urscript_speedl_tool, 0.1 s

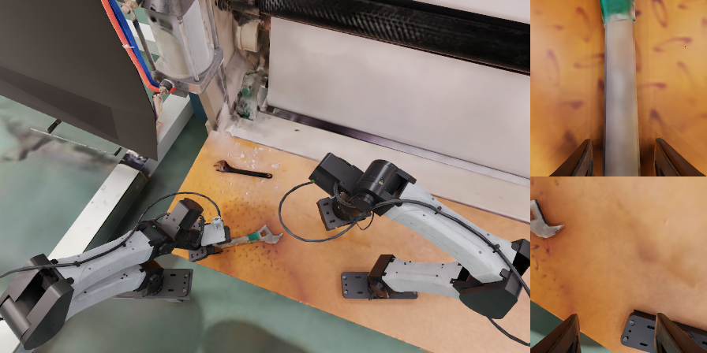R 161 711 266, -9 98 16, 95 3 30, 47. L -142 910 254, 55 83 10, 20 -1 -98, 39. Camera 926, 0 89 46, 100 0 0

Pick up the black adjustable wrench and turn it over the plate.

speedl(in_tool([0.000, 0.000, 0.000, 0.00, 0.00, 0.00]), a=5) # right
rq_move(133) # right
speedl(in_tool([0.103, -0.057, -0.078, 0.00, 0.00, 0.00]), a=5) # left
rq_move(113) # left
